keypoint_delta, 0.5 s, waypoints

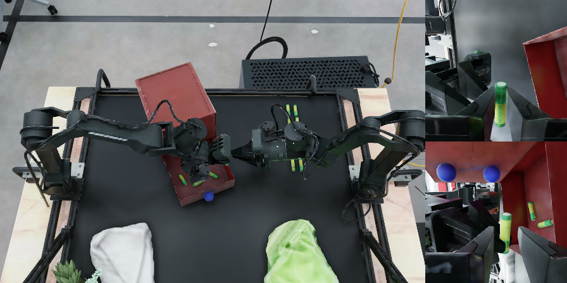R 61 908 380, -97 24 2, 24 97 0, 21. L 29 911 361, 77 63 -2, -63 77 2, 9. Camera 1037, -1 91 42, 100 1 0

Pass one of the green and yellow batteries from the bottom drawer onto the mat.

R481505500498496499500505500 L501499500504495500492509500
